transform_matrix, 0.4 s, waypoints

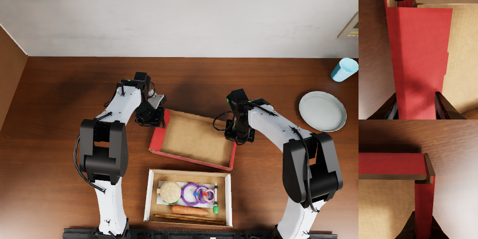R 353 -144 26, 1 -1 -100, -22 -98 1, 9. L 398 148 44, -9 -35 -93, -20 -91 36, 32. Camera 42 55 868, 42 2 -91, 2 -100 -1
right matrix: 0.975 -0.220 0.007 0.353 -0.220 -0.975 -0.008 -0.144 0.008 0.006 -1.000 0.026; gripper: 0.009
left matrix: 0.976 -0.198 -0.087 0.398 -0.216 -0.910 -0.354 0.148 -0.009 0.364 -0.931 0.044; gripper: 0.032

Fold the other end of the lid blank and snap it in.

right matrix: 0.975 -0.220 0.011 0.353 -0.220 -0.976 -0.001 -0.140 0.011 -0.001 -1.000 0.026; gripper: 0.001
left matrix: 0.980 -0.194 -0.044 0.395 -0.196 -0.978 -0.064 0.154 -0.031 0.072 -0.997 0.028; gripper: 0.019
